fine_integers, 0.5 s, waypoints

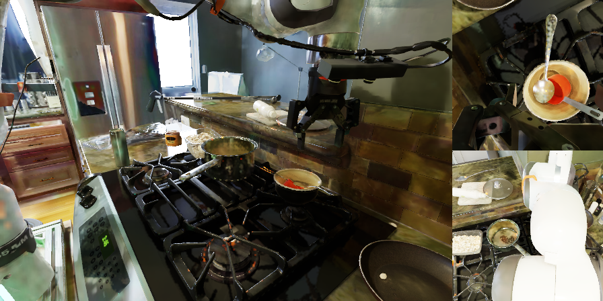R 601 -275 219, -2 -5 -100, -90 45 0, 84. Camera 170 -539 394, 53 77 -36, 82 -57 -1
60078,-27470,21899,16318,-26332,426,8442

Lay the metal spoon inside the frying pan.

58470,-30352,13866,15558,-25562,1268,3928
